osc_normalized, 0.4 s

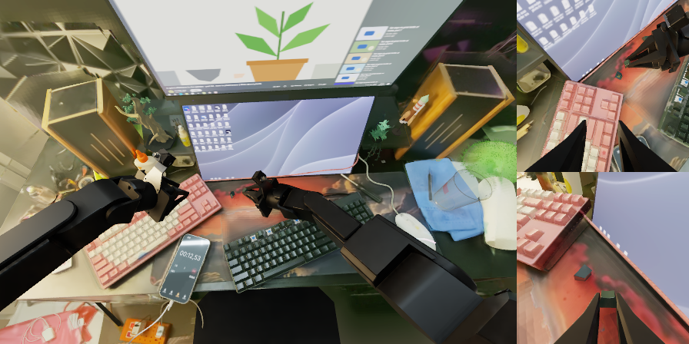R 530 58 16, 44 78 -44, 87 -49 -2, 16. L 462 212 163, 49 -42 -77, -65 -76 0, 31. Base. Camera 218 24 655, 51 0 -86, -1 -100 -1

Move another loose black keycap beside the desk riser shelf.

[0.019, -0.010, -0.009, -0.036, -0.010, 0.014, 0.75, 0.000, 0.000, 0.000, 0.000, 0.000, 0.000, 0.35, 0.000, 0.000, 0.000]
